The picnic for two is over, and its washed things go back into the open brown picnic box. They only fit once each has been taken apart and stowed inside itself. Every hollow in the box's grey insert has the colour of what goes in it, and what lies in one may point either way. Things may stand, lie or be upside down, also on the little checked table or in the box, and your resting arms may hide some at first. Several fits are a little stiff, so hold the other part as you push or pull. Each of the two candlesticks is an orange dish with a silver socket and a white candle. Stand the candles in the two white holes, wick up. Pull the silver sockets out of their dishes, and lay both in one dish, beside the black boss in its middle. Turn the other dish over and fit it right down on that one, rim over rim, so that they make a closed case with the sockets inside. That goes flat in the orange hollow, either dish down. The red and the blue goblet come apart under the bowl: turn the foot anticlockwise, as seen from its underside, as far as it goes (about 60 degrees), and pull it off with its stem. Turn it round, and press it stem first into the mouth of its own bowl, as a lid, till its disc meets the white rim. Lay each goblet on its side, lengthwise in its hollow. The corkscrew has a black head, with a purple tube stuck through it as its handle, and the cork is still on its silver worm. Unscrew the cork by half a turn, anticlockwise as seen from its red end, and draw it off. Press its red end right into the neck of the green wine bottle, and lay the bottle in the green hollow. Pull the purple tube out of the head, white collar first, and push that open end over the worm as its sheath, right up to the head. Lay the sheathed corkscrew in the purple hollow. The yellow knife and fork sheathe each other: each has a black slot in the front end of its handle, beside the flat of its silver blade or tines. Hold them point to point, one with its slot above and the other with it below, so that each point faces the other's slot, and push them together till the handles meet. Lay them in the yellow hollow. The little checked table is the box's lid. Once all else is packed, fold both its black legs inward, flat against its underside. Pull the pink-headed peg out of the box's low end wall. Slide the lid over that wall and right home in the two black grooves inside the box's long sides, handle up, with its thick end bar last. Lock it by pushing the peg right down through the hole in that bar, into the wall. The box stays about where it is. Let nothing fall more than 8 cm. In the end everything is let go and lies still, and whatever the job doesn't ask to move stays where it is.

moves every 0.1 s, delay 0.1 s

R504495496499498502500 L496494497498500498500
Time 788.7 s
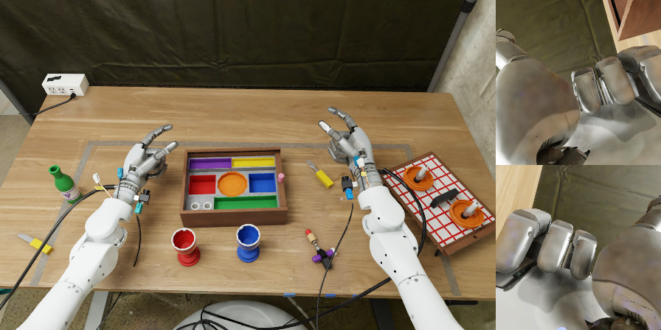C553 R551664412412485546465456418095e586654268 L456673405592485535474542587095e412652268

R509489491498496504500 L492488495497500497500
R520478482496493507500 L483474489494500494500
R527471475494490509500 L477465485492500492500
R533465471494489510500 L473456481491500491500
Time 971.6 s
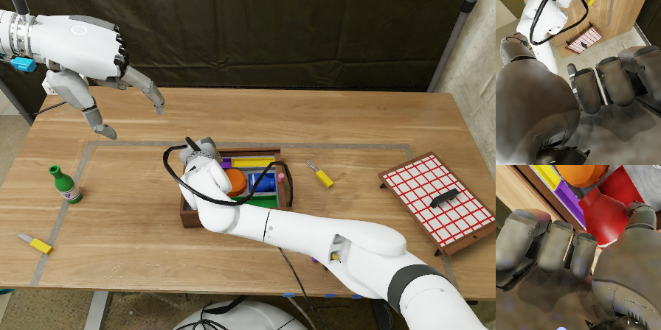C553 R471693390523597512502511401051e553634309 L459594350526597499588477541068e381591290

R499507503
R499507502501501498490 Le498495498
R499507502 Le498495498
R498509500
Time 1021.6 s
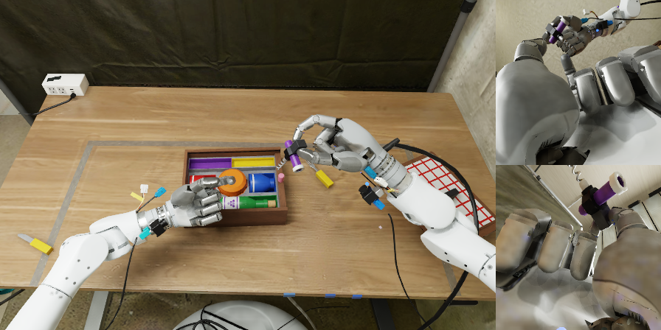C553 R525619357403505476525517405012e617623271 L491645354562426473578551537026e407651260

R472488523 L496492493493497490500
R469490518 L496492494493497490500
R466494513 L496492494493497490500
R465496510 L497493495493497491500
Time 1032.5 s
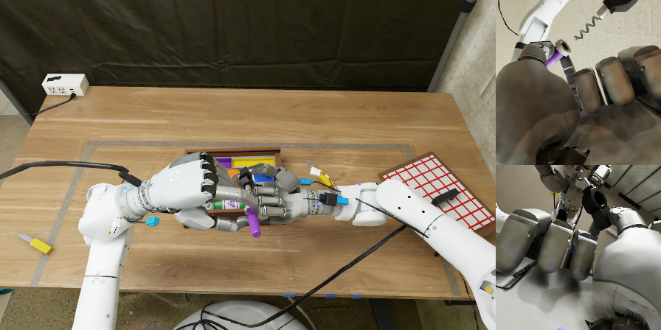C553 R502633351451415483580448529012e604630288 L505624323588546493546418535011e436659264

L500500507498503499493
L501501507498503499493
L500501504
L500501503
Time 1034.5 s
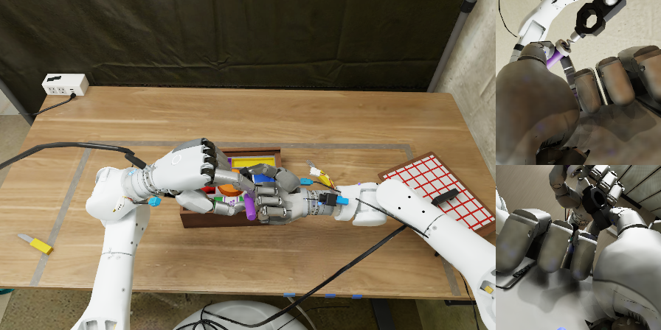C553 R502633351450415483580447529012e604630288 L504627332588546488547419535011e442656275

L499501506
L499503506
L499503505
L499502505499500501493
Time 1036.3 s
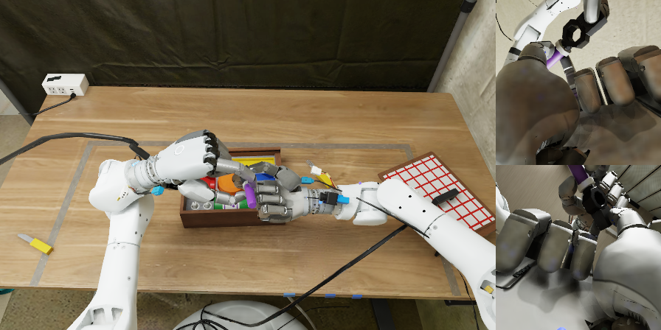C553 R502633352450415483580447528012e604630288 L504628338587547487548421538011e444654279

R499500496 L498501503
R499499496 L498501503
R499499496 L498501503
R499499496 L498501502
R499499496 L500500500
R499499496
R498499496
R498500496
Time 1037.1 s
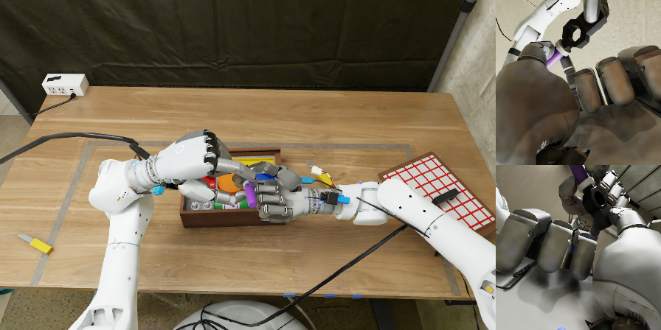C553 R502633352450415483580447528012e604630288 L504628338587547488548421538011e444655279

R498500496
R498500496499498501522
R498500496499498501522
R498500496499499500515
hold
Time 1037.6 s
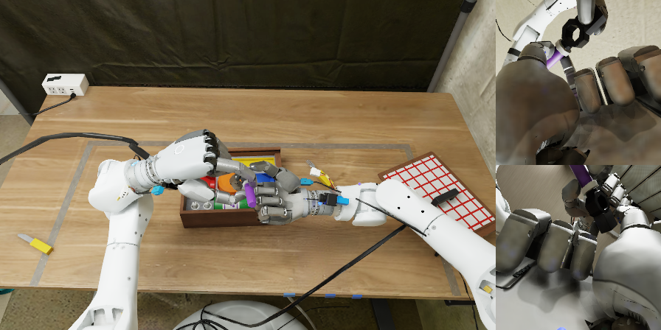C553 R502633351451415483580448530027e604630288 L504628338587547488548421538011e444655279

hold
hold
hold
R503504502
R505507502
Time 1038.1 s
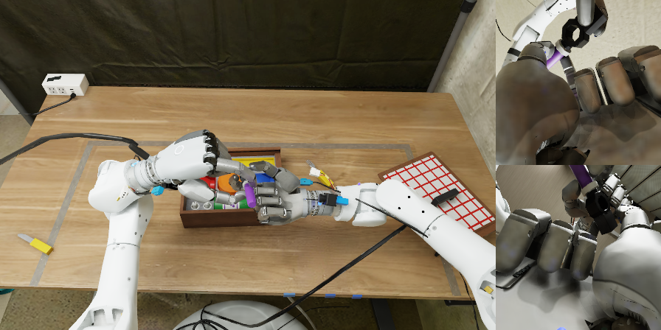C553 R502633351451415483580448530028e604630288 L504629338587547488548421539011e444655279

R508514503
R509518503 Le495499502
R511516503 Le495499502
R512511503
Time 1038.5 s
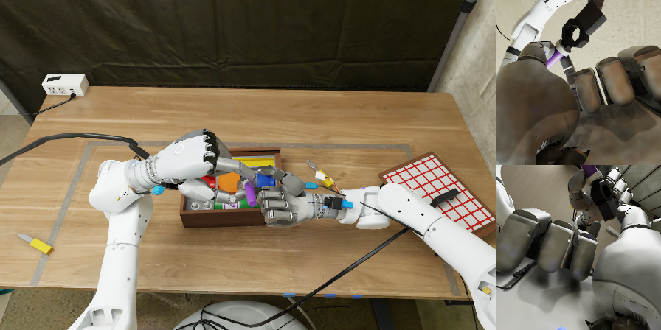C553 R506639352451415483580448529028e603630288 L504628339588547488548421539011e444655279

R522505502
R532502501 L500500500500501500493
R523501501
R523501502 L498503505498501502493
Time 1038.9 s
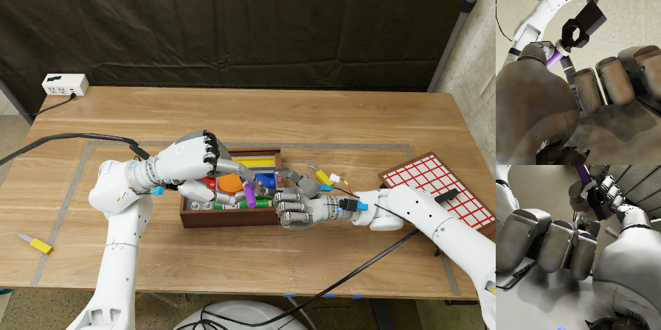C553 R515641352451414483580448529028e605629288 L504629338587547487548421539011e443654279

R529500500 L497506509496502503493
R531501502 L497507509496502503493
R523500501 L495513516492502507493e476492514
R518500500 L492519523487503510493e468487519
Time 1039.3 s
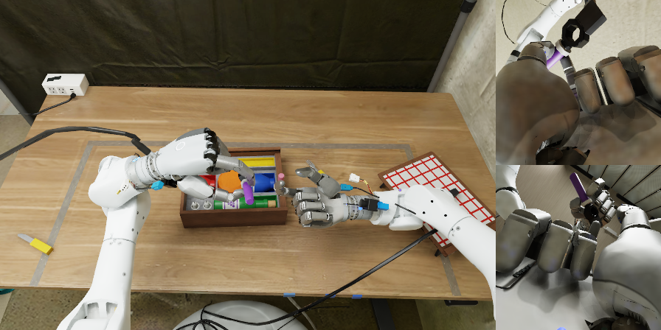C553 R525641353451414483580448529028e607626287 L503631341585549483552425542011e440653282

R511500500 L488525528485501512493
R504501501 L489525529485500512493
L493515519490499508493e480488513
L493514520491498508493e477489509
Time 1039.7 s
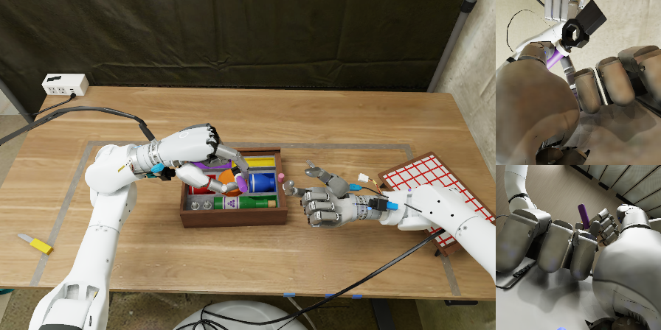C553 R529641353451415483580448529028e608625287 L500640351578556472561443554011e431649288

L490521523489496512493
L492516518491497509493
L492513519492495508493
L491518525490493510493e484493503
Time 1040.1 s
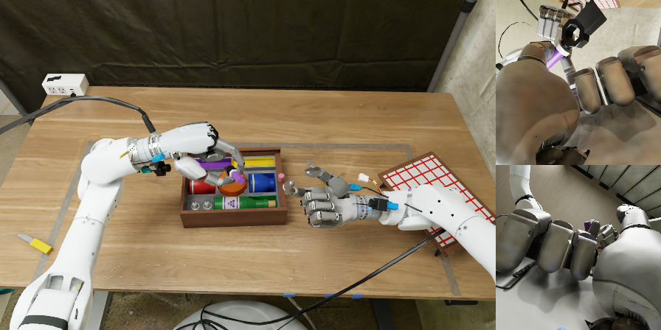C553 R529641353451415483580448529028e608625287 L497646358572562467565458564011e425646291

L492512519493494507493e484493502
L491515518495493509493
L492520522493490512493
L492512516495493508493
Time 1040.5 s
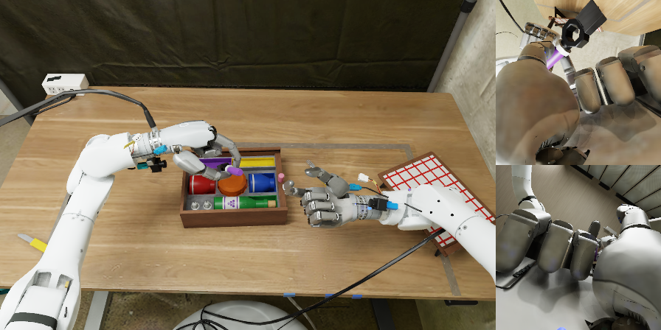C553 R529641353451415483580448529028e608625287 L494653367566567467562474574011e421644291

L492511517497492507493
L491518523496488511493
L489521527496485512493
L489520525498485512493
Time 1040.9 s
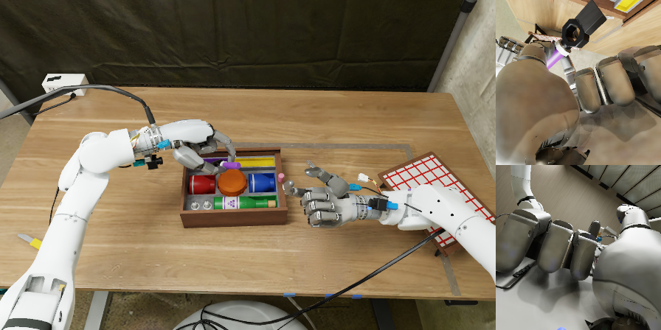C553 R529641353451415483580448529028e608625287 L491660375561575472553488584011e419645289

L490520524500485512493
L491519524501485512493
L492519523503485512493
L493518522505486512493
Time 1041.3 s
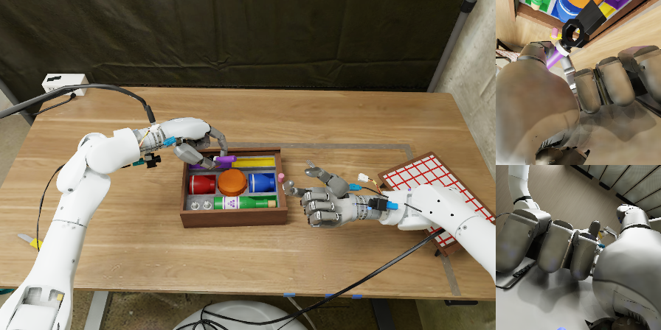C553 R529641353451415483580448529028e608625287 L486669386551585485535496594011e419647284

L496518520506487511493
L496519520507487511493
L497519519508487511493
L498519518509487510493
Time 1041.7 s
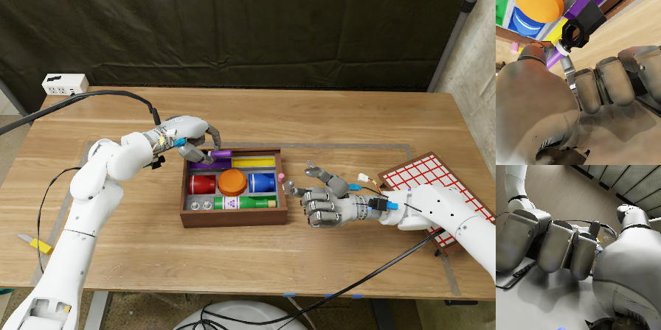C553 R529641353451415483580448529028e608625287 L482677396536593502516491598011e421650280

L499518518510489510493e506506491
L499518516510490509493e506505493
L500513509506494506493
L501512506505496505493
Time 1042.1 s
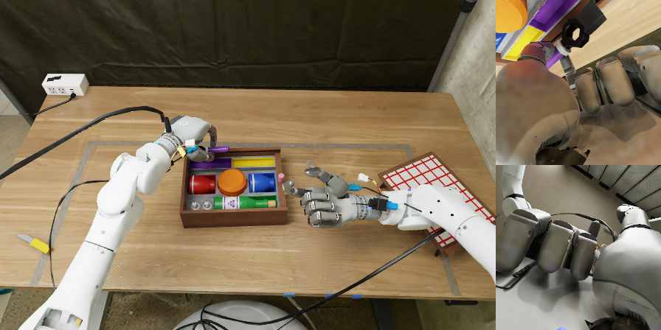C553 R529641353451415483580448529028e608625287 L480683404521596520502479598011e424653277

L499511509506496505493
L500512508505496505493
L501509503503497503493
L502508501
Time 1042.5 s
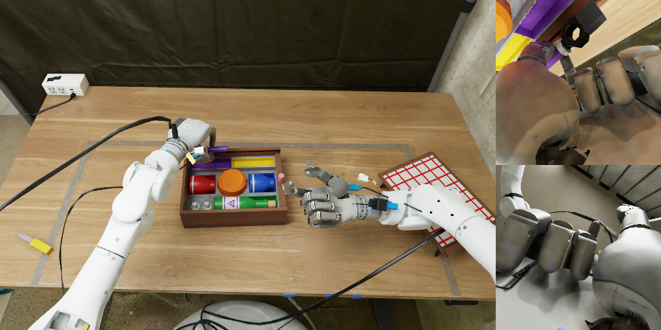C553 R529641353451415483580448529028e608625287 L479687408513595528498472596011e426654276

L501509501501499501493
L499510502501499502493
L501508502501499501493
L500508501
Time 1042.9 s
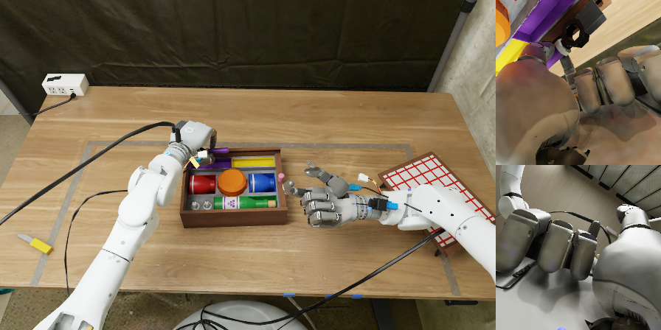C553 R529641353451415483580448529028e608625287 L479689408511595530497470595011e427654276

L501508500
L501506500
L501504499
hold
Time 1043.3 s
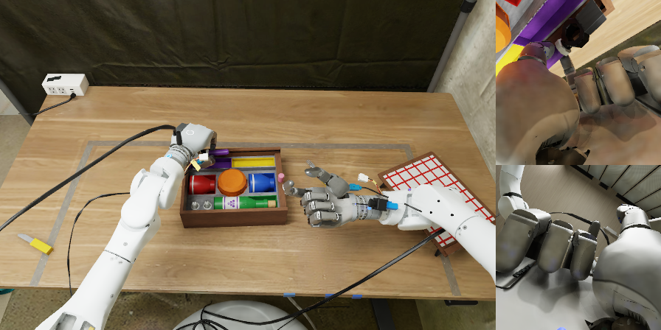C553 R529641353451415483580448529028e608625287 L479692408511595530497470595011e428654276

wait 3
L500504500502499501493
L500507499504498502493
L502508498502499502493
L503507497
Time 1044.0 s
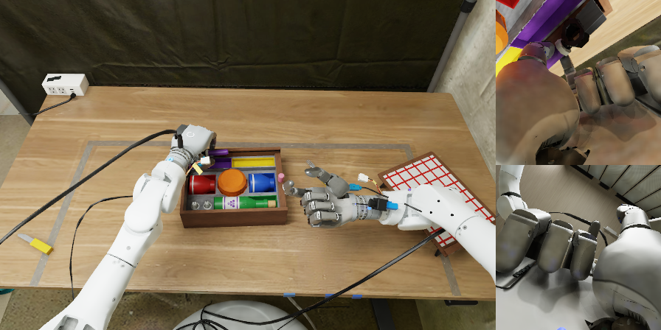C553 R529641353451415483580448529028e608625287 L479692409509594534496466594011e428655275

L501504500
hold
hold
L500499500500500500514
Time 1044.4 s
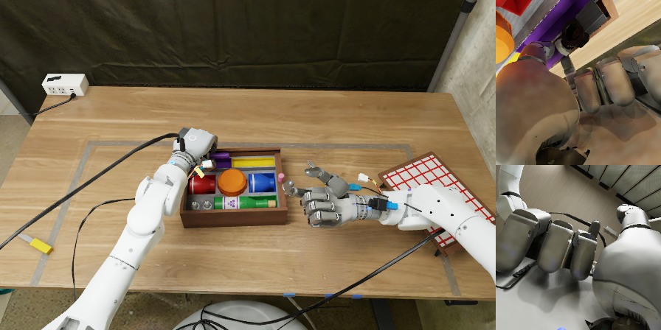C553 R529641353451415483580448529028e608625287 L479695408508594534496467594011e428655274

L500499500500500500508
hold
hold
hold
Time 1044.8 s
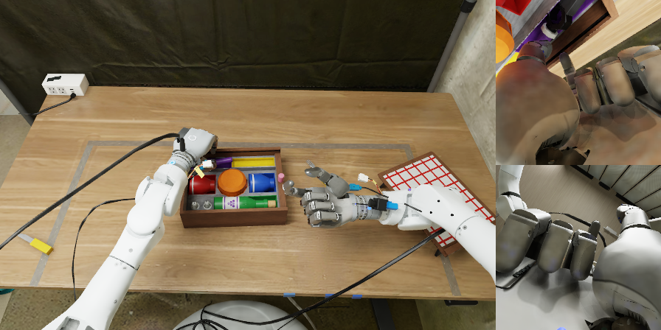C553 R529641353451415483580448529028e608625287 L479695408508594534496467594015e428655274

hold
L500500500500500500508
L500500500500500500508
hold
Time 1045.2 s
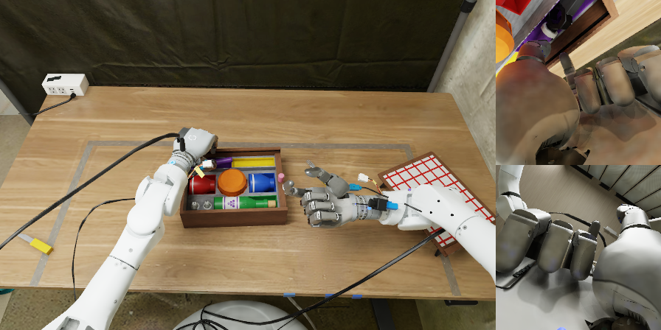C553 R529641353451415483580448529028e608625287 L479694408508594534496467594018e428655274

hold
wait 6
L500495500
L500491500
L499485501
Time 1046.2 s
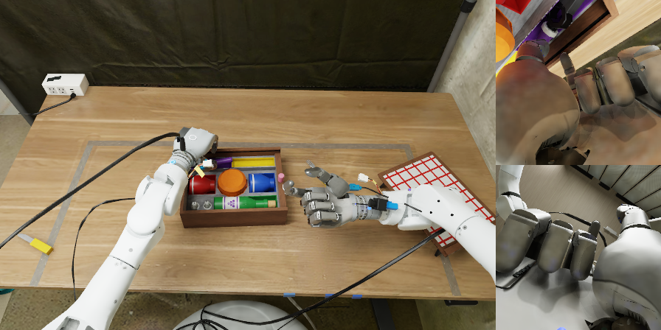C553 R529641353451415483580448529028e608625287 L480694408508594533496467594020e428655274

L498481501
L500484499499499500517
L501489497497500501517
L505497491491501502527
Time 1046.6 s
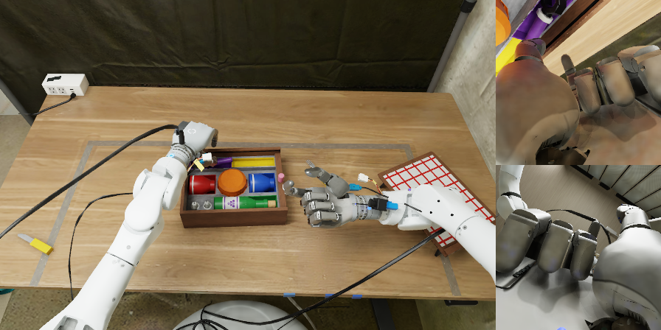C553 R529641353451415483580448529028e608625287 L480688407507595532496468595032e428655275

L508500488487501503519
L511500486485501504521
L513499486486501504513
L510497492492501502507
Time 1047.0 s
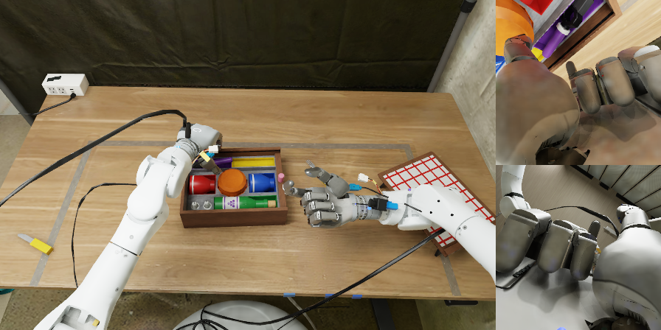C553 R529641353451415483580448529028e608625287 L482690401502599513498487599062e429653279

L508500494494501501500
L506505492492501502500
L506504494494501501500
L504503499
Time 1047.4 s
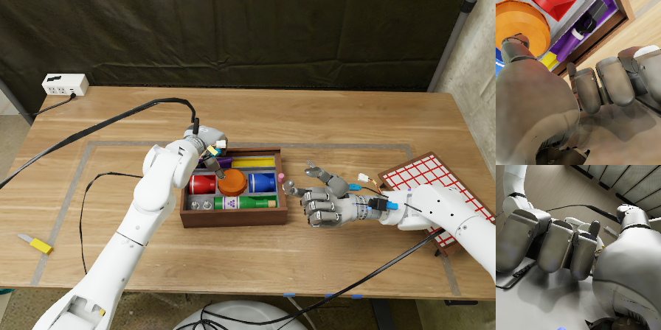C553 R529641353451415483580448529028e608625287 L485691398500600502499498600065e431652282

L501506500
L501509499499500500500
L502508498
L502508498
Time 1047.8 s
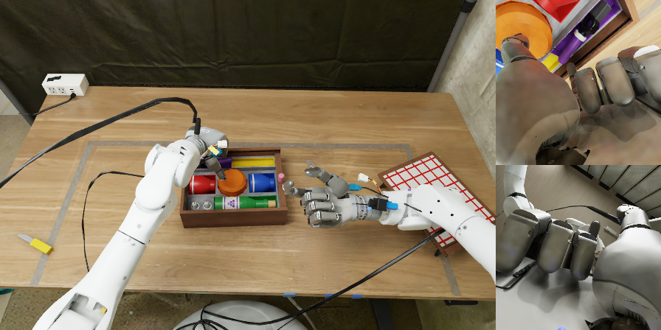C553 R529641353451415483580448529028e608625287 L485692398500600501499499600065e431652283

L501509499
L500508499
L500505498
L501502499
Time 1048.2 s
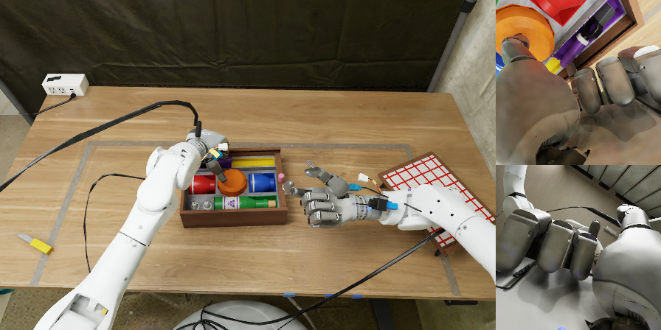C553 R529641353451415483580448529028e608625287 L485694398500600500499500600065e432652283

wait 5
L500502499
L500503500
L500505500
L500505500
L500504499
